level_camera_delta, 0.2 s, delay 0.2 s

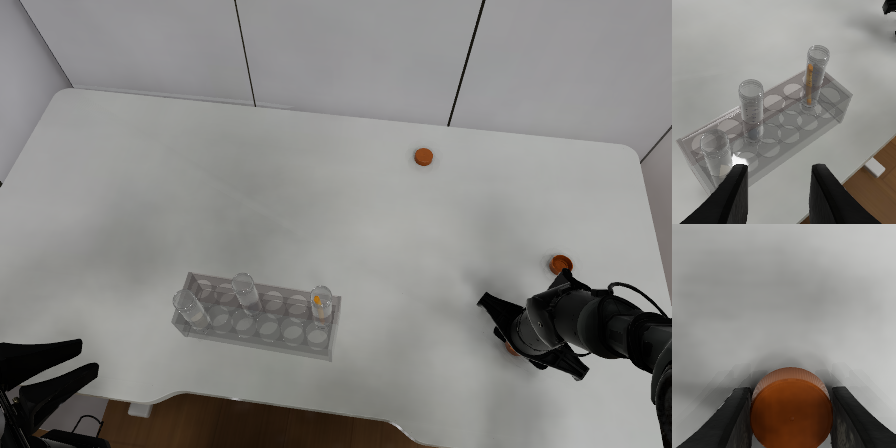R 283 734 209, 12 99 12, 74 -1 -68, 34. L -254 476 116, 65 51 56, 66 -2 -75, 25. Camera 749, 0 87 50, 100 0 0

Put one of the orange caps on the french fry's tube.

R494480503501496500494 L500500500500500500501
